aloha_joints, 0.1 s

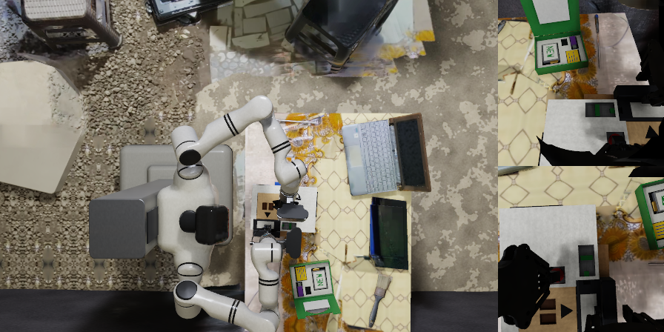R joints 88 73 -128 -102 -78 -95 272, 247 -76 119, 1 0 -100, -6 -100 -1, 36. L joints -73 -68 131 92 72 67 -148, 309 7 109, -3 -47 -88, -100 6 1, 0. Camera 201 215 1998, -1 -3 -100, 100 0 -1
[-1.266, -1.192, 2.290, 1.599, 1.254, 1.171, -2.575, 0.00, 1.534, 1.273, -2.229, -1.775, -1.355, -1.660, 4.747, 0.58]

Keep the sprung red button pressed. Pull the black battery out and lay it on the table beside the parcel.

[-1.267, -1.214, 2.304, 1.596, 1.272, 1.156, -2.581, 0.00, 1.522, 1.287, -2.242, -1.782, -1.372, -1.647, 4.750, 0.59]
